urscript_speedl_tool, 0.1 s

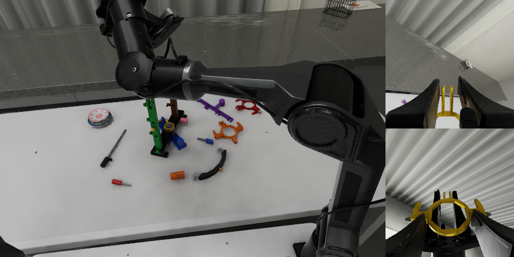R -145 123 529, -32 -46 82, -70 70 12, 54. L -166 87 589, 43 29 85, 70 -71 -11, 24. Camera 582, -3 70 72, 100 4 0

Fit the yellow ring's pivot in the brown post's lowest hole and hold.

speedl(in_tool([0.064, -0.074, -0.013, 0.07, -0.20, -0.33]), a=5) # right
rq_move(222) # right
speedl(in_tool([-0.003, -0.023, -0.082, 0.08, -0.05, 0.03]), a=5) # left
rq_move(191) # left
